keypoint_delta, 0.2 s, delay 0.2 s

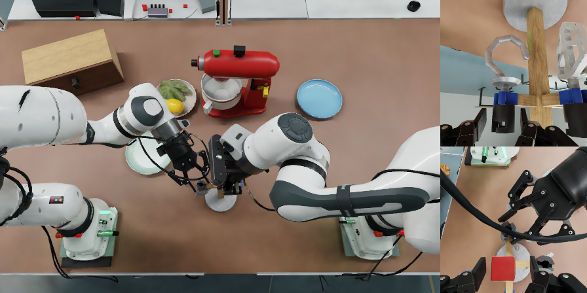R -6 772 194, -43 90 -4, -10 0 100, 60. L -69 839 187, 50 46 -73, 83 -1 56, 48. Camera 1058, -1 93 36, 100 1 0

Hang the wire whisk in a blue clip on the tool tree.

R508486500502500494502501503 L472463546490510496493516508
